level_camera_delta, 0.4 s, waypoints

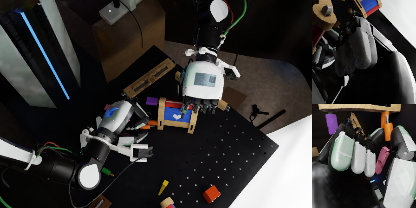R -34 872 316, 32 91 25, -15 31 -94, 11, tips 38 89 68, 39 52 72, 23 75 4, 40 72 -8, 55 70 -19. L 70 791 353, -54 83 -12, -1 -15 -99, 16, tips 18 -91 79, 18 -48 81, 14 -73 18, 31 -73 7, 48 -74 -3. Camera 913, 0 91 41, 100 0 0

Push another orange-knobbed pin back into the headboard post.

R497486508518510498491t500500500i500500500m500500500 L496502500501500502484t500499500i500500500
